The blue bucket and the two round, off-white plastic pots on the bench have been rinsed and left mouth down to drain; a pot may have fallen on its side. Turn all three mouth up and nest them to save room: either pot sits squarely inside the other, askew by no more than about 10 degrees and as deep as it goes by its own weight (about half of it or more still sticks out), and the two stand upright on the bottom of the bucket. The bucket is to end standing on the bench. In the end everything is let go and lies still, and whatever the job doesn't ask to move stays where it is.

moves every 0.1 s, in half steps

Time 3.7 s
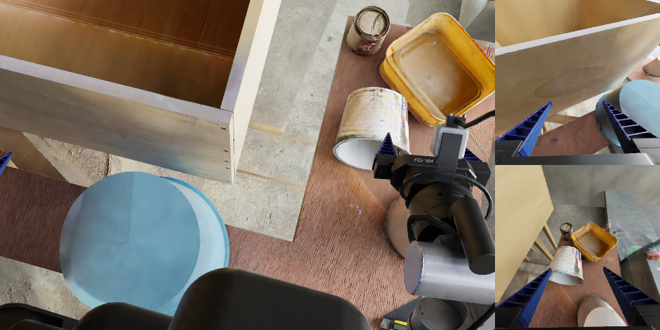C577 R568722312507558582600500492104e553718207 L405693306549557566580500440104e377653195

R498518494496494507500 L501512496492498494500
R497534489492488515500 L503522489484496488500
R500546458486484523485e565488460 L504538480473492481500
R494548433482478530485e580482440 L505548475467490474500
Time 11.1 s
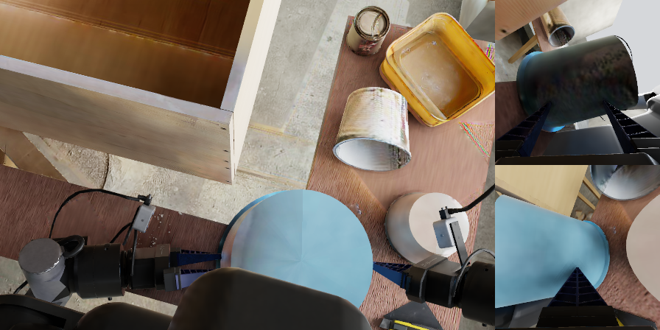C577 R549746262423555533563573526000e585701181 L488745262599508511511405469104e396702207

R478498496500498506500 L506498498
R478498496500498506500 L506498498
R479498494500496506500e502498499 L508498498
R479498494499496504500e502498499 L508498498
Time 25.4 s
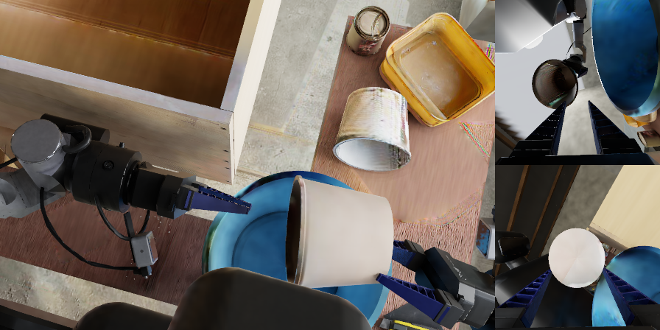C577 R536681261411474538498585553099e573708181 L499692277596500471508596525045e379679257

hold
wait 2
L511500497
L523500493
L540498488
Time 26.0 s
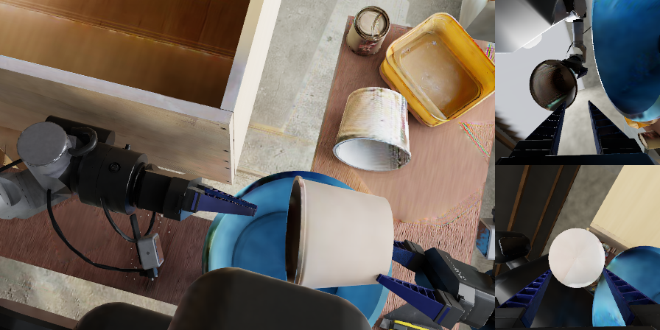C577 R536681261411474538498585553099e573708180 L502692276596500471508596525045e380681258

L552498485
L556498483
L556498483
L553498482
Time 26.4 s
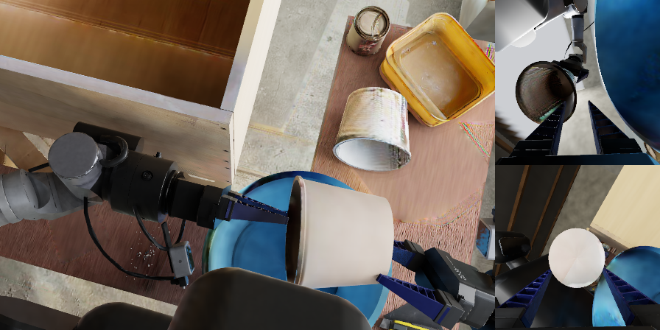C577 R536681261411474538498585553099e573708180 L513692273596500471508596525045e385685263

L551498481
L530498489
L509498495
L501500502500500500460
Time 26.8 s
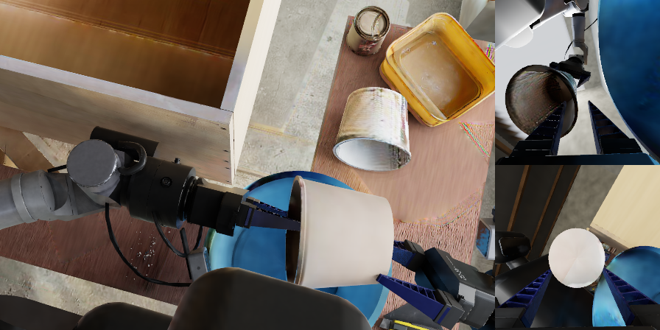C577 R536681261411474538498585553099e573708180 L518692271596499471508596525038e388687266

L501500502500500500460
L500500500500500500469
L501500502500500500489
L501502502500500500493
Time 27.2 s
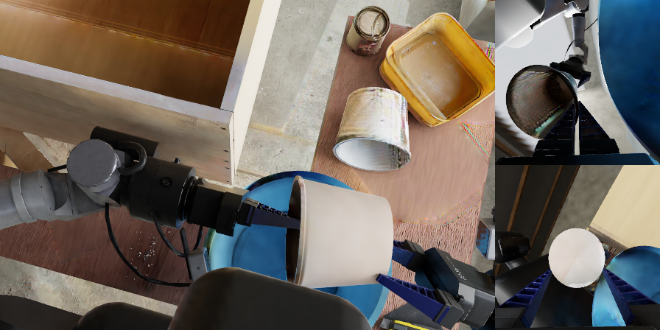C577 R536681261411474538498585553099e574708180 L518692271596499471508596525008e388687266

L501502502500500500493
L501500502500500500493
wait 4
R500500500500500500514
R500500500500500500506
R500500500500500500505
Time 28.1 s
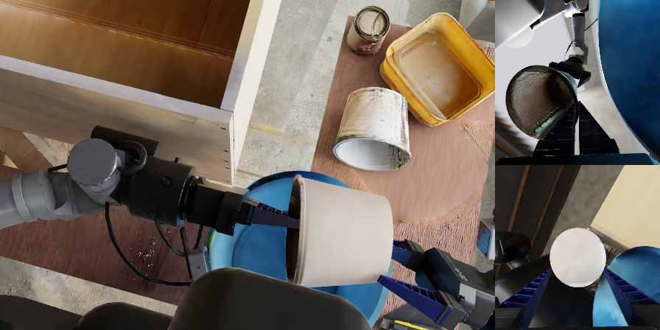C577 R536680261411474538498584553103e573708180 L518692271596499471508596525008e388687266

hold
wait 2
R505508490
R515514481
R535516479
